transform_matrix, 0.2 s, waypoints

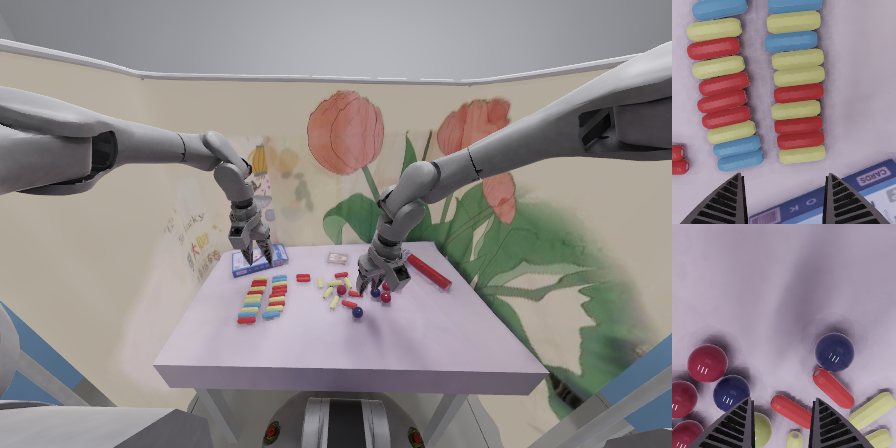R 364 -64 74, 24 12 -96, -44 90 0, 43. L 453 306 104, 15 1 -99, -2 100 0, 60. Base. Camera -122 25 579, 88 2 -48, 3 -100 1
right matrix: -0.868 -0.438 0.236 0.364 -0.421 0.899 0.119 -0.064 -0.265 0.003 -0.964 0.074; gripper: 0.043
left matrix: -0.989 -0.020 0.150 0.453 -0.019 1.000 0.006 0.306 -0.150 0.003 -0.989 0.104; gripper: 0.060
base: 0.000 0.000 0.000

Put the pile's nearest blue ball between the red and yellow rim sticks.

right matrix: -0.644 -0.731 0.225 0.380 -0.698 0.682 0.218 -0.079 -0.313 -0.017 -0.950 0.074
left matrix: -0.988 -0.022 0.154 0.454 -0.023 1.000 -0.002 0.306 -0.154 -0.005 -0.988 0.104
